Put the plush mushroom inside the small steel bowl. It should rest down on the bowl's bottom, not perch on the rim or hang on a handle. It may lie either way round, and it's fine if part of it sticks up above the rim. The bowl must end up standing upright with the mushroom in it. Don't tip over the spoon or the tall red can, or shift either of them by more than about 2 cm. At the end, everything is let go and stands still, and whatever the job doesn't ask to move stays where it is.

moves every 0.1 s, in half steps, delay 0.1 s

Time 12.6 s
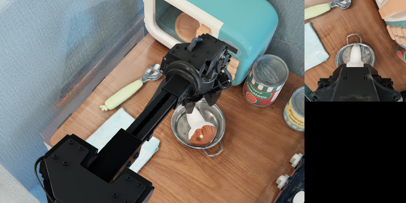C564 R519673332500600499407500463034

R500494500
R500494500
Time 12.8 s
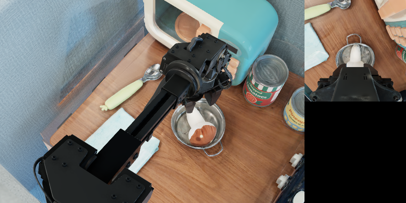C564 R519672332500600499407500463034

R500494500
hold
R500496502
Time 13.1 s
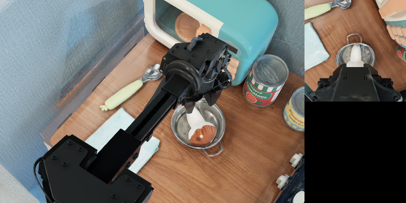C564 R519672332500600499407499463034

hold
hold
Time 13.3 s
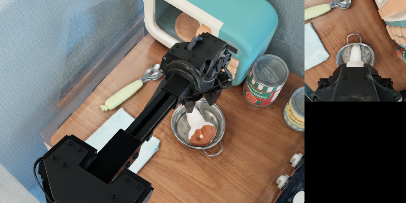C564 R519672332500600499407500463034

hold
hold
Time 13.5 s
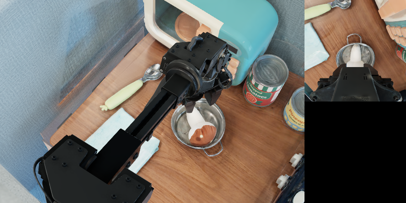C564 R519672332500600499407499463034

hold
hold
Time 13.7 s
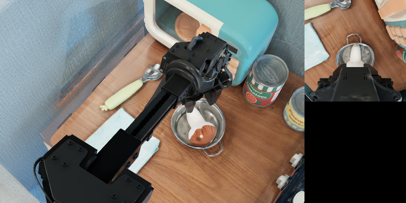C564 R519672332500600499407500463034

hold
hold
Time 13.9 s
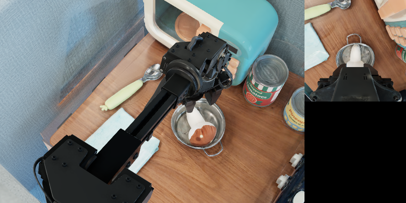C564 R519672332500600499407500463034

hold
hold
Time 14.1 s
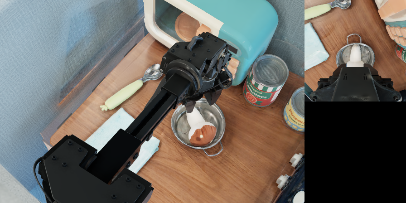C564 R519672332500600499407500463034

hold
hold
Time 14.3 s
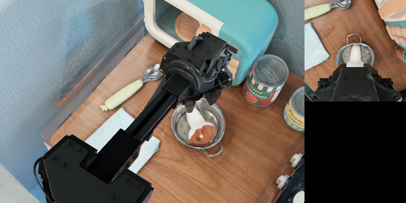C564 R519672332500600499407500463034

hold
hold
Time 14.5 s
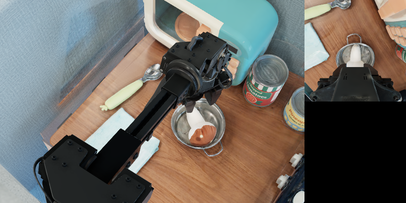C564 R519672332500600499407500463034

done
